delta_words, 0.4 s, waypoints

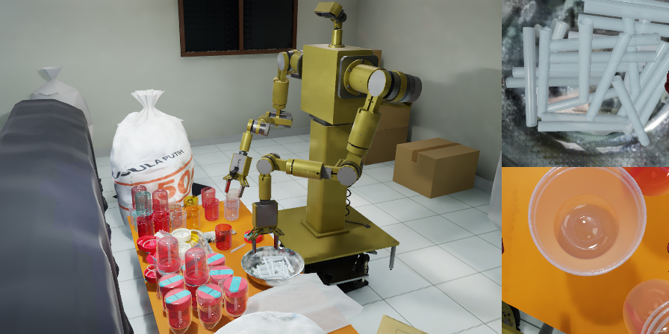R -88 868 1981, -24 93 -28, -75 0 66, 81. L 56 907 1528, 1 100 -5, 95 1 32, 81. Camera 997, 0 34 94, 100 0 0

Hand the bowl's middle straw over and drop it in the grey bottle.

R right 0 tipaway 0 open 2 L up 1 tipaway 0 open 1
